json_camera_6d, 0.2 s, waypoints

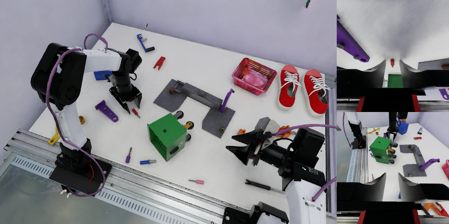R 198 94 693, -81 -38 45, 57 -70 43, 38. L -148 -16 935, -1 54 84, 78 -51 35, 42. Camera 800, 1 -53 -85
{"right": {"position": [0.198, 0.094, 0.693], "rotation": [-0.151, -0.605, -0.782, 0.571, -0.699, 0.431], "gripper": 0.038}, "left": {"position": [-0.148, -0.016, 0.935], "rotation": [-0.620, -0.662, 0.421, 0.785, -0.515, 0.345], "gripper": 0.042}}

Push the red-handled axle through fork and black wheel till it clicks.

{"right": {"position": [0.197, 0.094, 0.693], "rotation": [-0.156, -0.609, -0.778, 0.564, -0.701, 0.435], "gripper": 0.037}, "left": {"position": [-0.149, -0.016, 0.934], "rotation": [-0.622, -0.659, 0.422, 0.783, -0.516, 0.348], "gripper": 0.000}}
